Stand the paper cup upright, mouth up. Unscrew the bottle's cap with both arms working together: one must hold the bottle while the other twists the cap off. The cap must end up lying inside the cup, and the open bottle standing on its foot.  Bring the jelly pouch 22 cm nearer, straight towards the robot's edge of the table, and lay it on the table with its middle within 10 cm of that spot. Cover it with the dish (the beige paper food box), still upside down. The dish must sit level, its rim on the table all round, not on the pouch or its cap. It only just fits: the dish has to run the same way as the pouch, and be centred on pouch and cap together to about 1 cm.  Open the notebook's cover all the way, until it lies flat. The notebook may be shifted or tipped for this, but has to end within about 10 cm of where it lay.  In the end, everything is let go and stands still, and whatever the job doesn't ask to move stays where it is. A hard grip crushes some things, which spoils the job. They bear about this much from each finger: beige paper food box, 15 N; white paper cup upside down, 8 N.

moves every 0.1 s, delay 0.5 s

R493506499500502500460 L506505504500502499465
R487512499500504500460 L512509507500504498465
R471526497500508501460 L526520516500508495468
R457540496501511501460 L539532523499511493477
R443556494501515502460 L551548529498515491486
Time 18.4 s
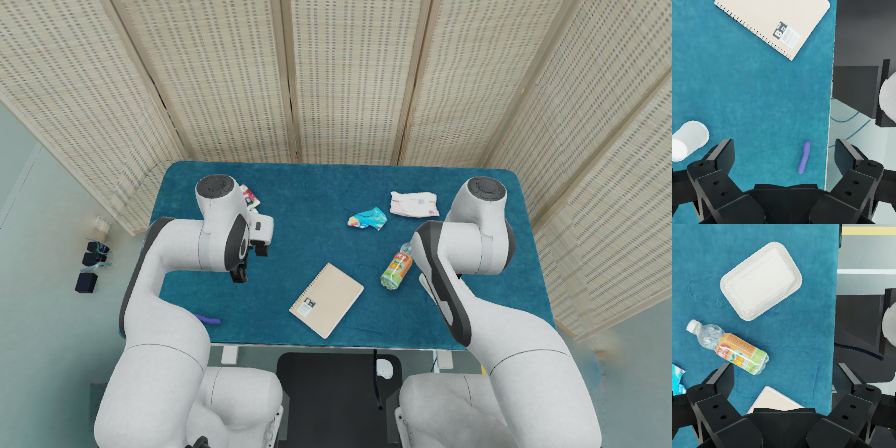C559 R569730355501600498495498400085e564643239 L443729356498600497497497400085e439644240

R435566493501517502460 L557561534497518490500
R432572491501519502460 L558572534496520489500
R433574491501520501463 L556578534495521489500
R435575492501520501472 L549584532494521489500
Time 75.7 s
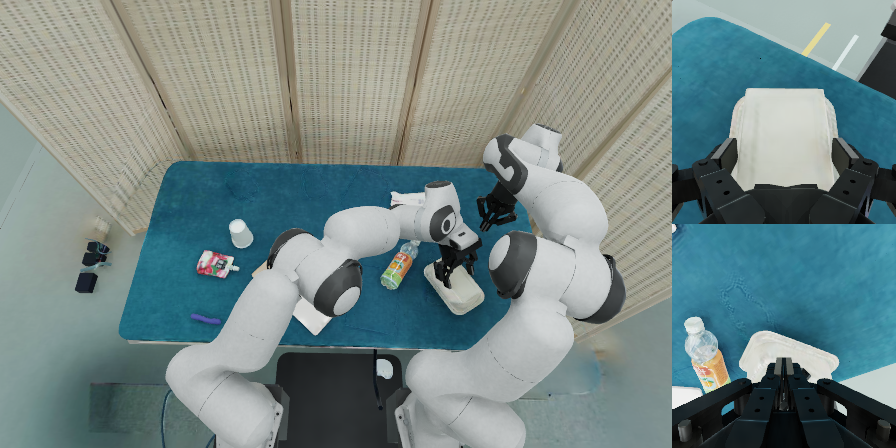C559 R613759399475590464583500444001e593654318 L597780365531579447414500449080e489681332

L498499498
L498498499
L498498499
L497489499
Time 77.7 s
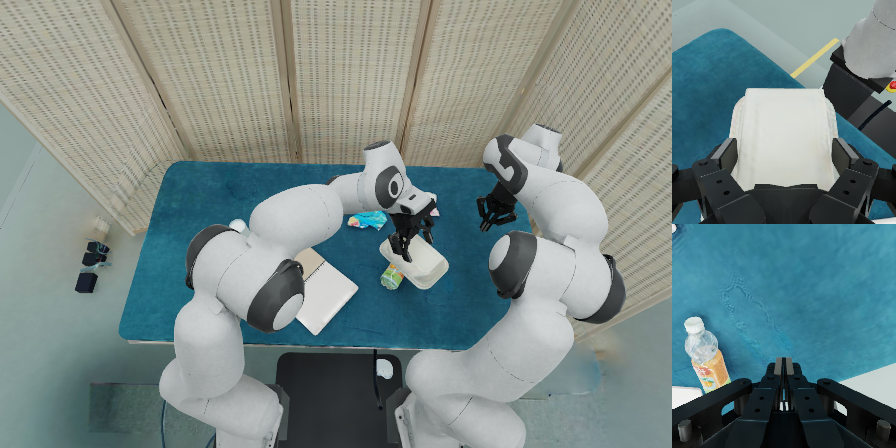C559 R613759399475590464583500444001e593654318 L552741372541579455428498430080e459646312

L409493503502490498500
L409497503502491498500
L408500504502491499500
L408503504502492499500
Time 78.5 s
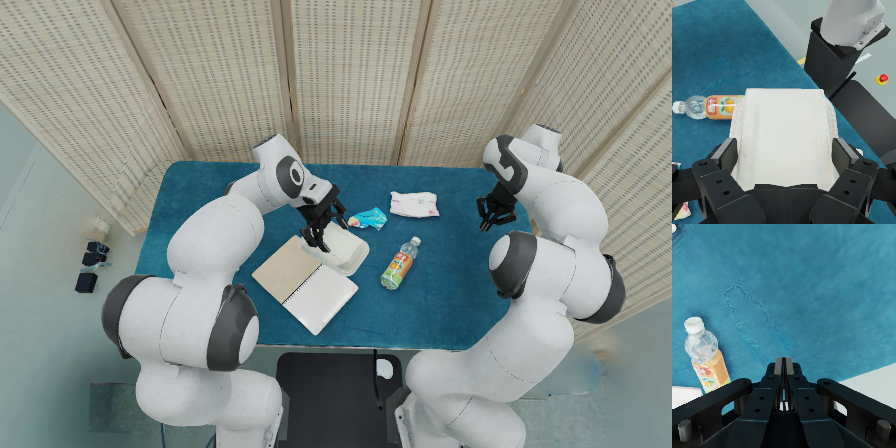C559 R613759399475590464583500444001e593654318 L494736378551579466446498416080e443636292

L412520509501493500500
L413528511500493500500
L413533513500493500500
L414541516500493500500
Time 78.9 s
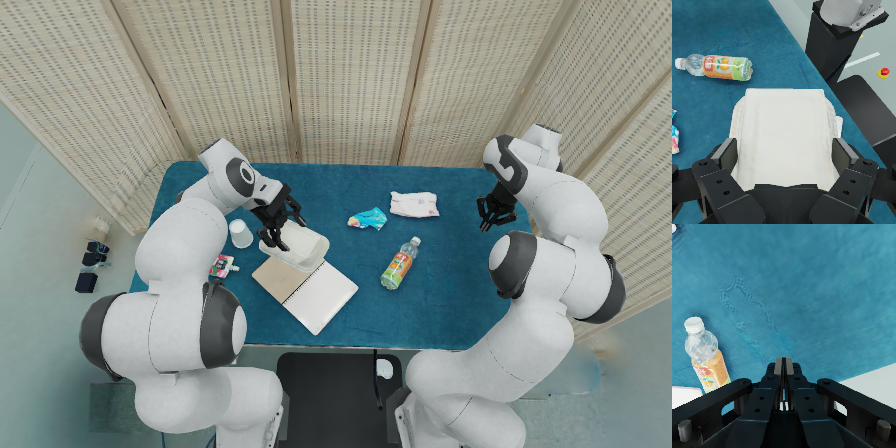C559 R613759399475590464583500444001e593654318 L466738380555579472456499410080e439636290

L415547519500493500500
L421559520500493501500
L426569521501493502500
L442574521501494502500
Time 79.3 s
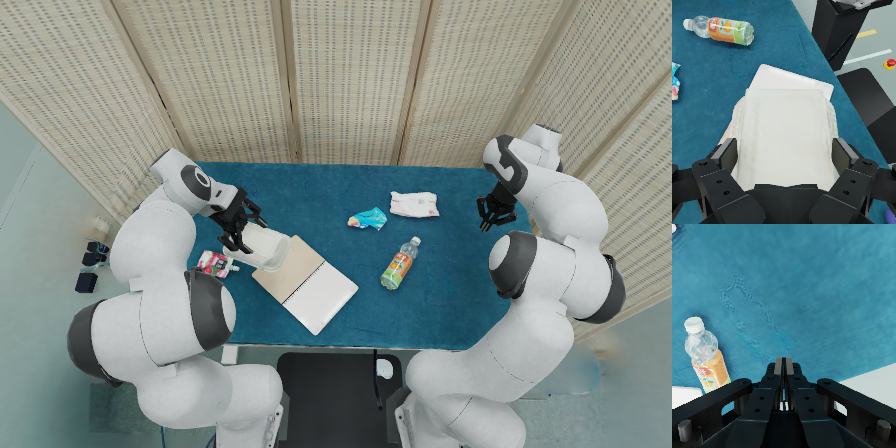C559 R613759399475590464583500444001e593654318 L440744381558579479466499406080e434637294

L457575520501494501500
L471562519501496501500
L479548518502497501500
L485529517503499501500
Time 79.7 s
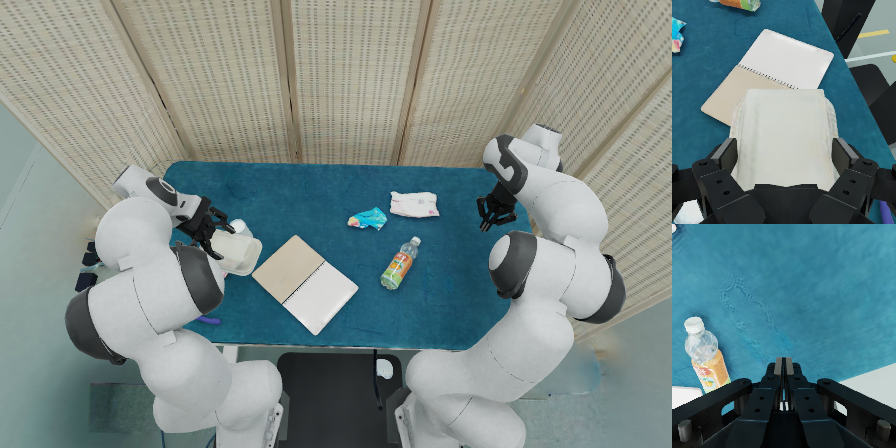C559 R613759399475590464583500444001e593654318 L417757382560578484476498403080e428641305

L488515516503500502500
L489506514503500502500
L490504514503500502500
L490504512503500502500
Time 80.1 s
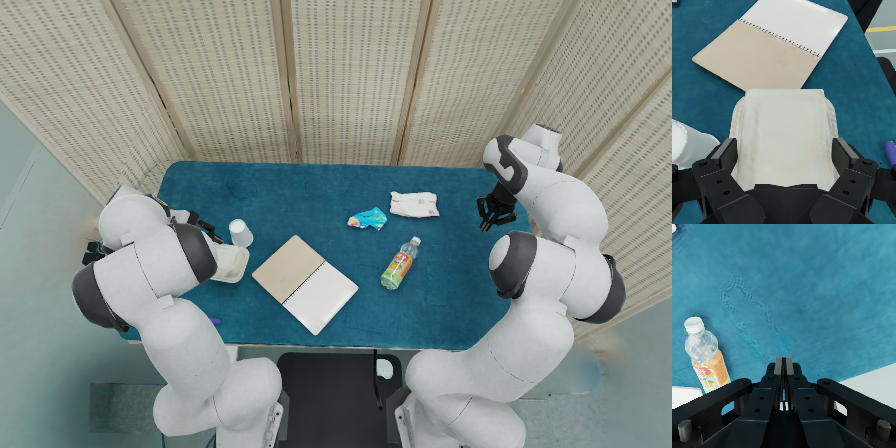C559 R613759399475590464583500444001e593654318 L408776383561578486482497402080e423647317

L491505511503500502500
L492505510503500502500
L492505510503500502500
L492505510503500502500
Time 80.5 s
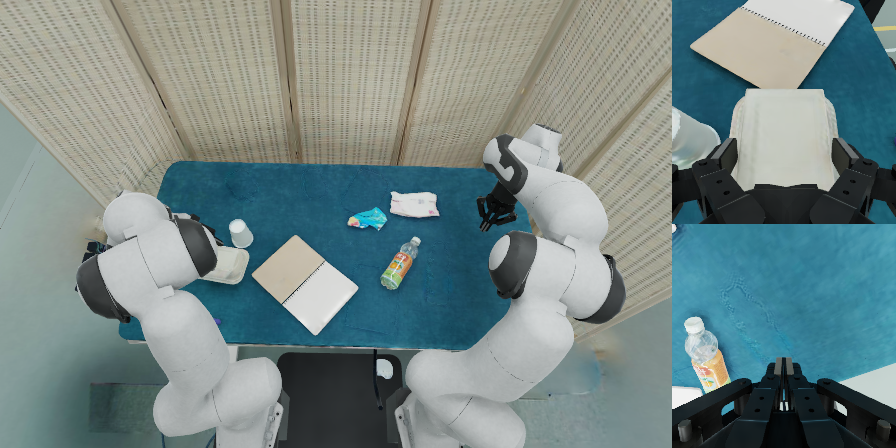C559 R613759399475590464583500444001e593654318 L407778385561578487483497402080e422650320

L492505510503500502500
L492505510503500502500
L493505509
L494504507
L496504504
L497503502
L498503501
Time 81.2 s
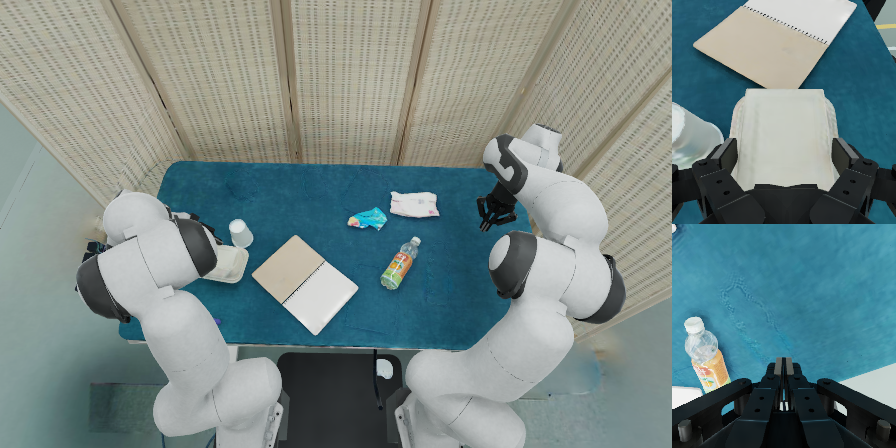C559 R613759399475590464583500444001e593654318 L406779386561579488483498401080e422650320

L498502501
L498502501
L498502501
L498502501
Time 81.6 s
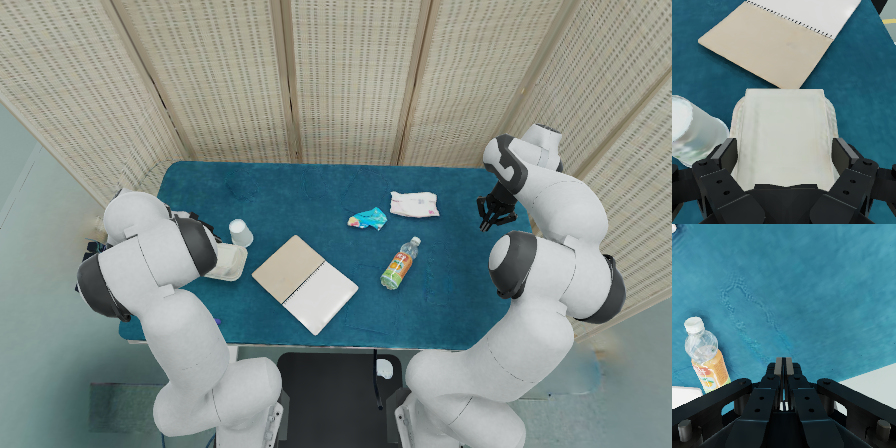C559 R613759399475590464583500444001e593654318 L405779387560579489483499401080e421650321

L498502501
L498502501
L499502501
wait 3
L500507501
L500515501
L500522501
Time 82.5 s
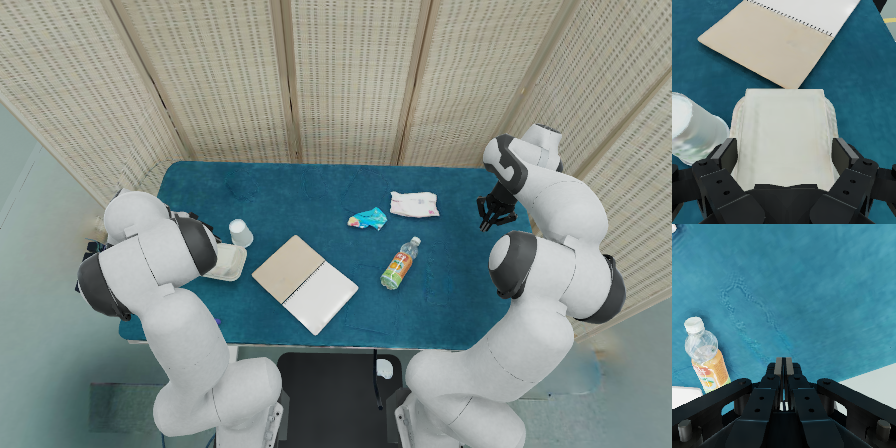C559 R613759399475590464583500444001e593654318 L405780387560579489483500401080e421651321

L501526501
L501523501
L502518502
L502513503
L502510503
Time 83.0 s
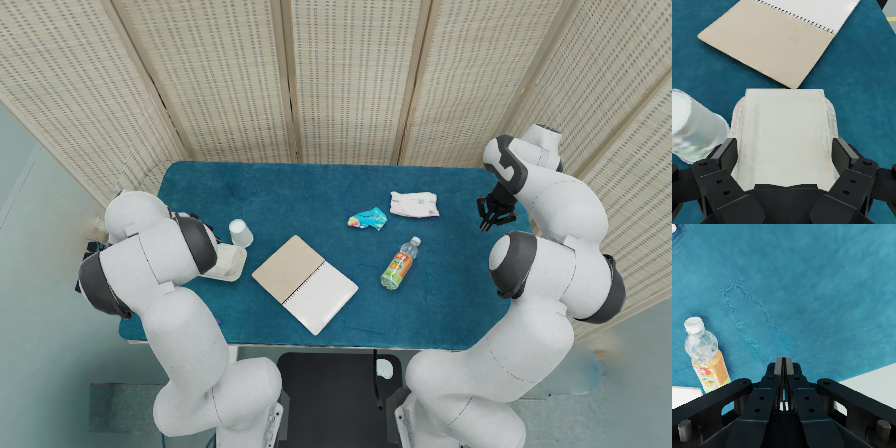C559 R613759399475590464583500444001e593654318 L404782387560579490483500401080e421652323

L502508503
L502509502
L502509501
L503509500
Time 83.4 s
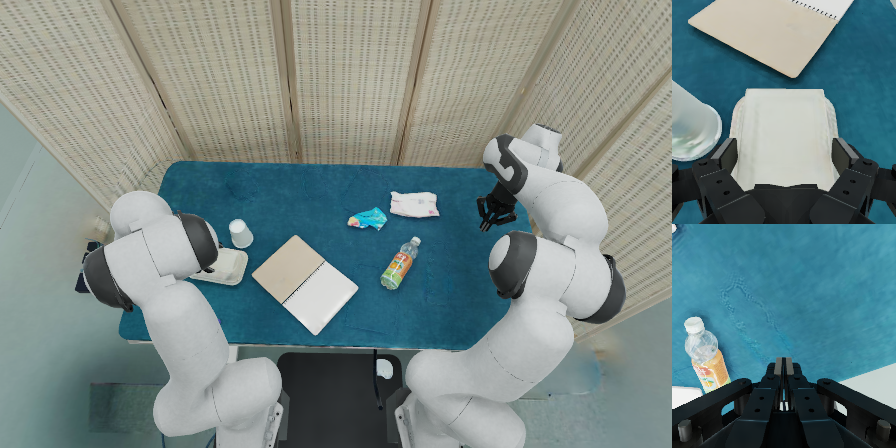C559 R613759399475590464583500444001e593654318 L404789387560579489483499401080e420655326

L503507500
L503504500
L503502500
L503502500
